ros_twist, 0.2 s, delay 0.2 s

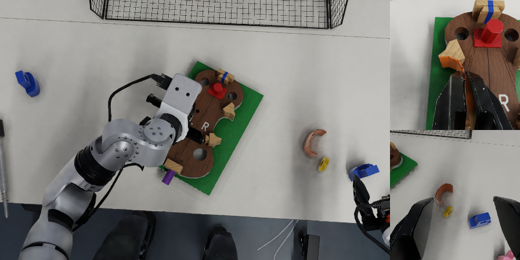R 278 -298 170, 81 29 -50, 34 -94 0, 59. L 364 25 74, 67 -20 -72, -28 -96 1, 3. Camera 144 -33 823, 22 5 -97, 21 -98 0

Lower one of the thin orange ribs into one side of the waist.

right_twist: {linear: {x: 0.000, y: 0.000, z: 0.000}, angular: {x: 0.00, y: 0.00, z: 0.00}}
right_gripper: {position: 0.060}
left_twist: {linear: {x: -0.001, y: -0.001, z: -0.016}, angular: {x: 0.00, y: 0.00, z: 0.00}}
left_gripper: {position: 0.001}
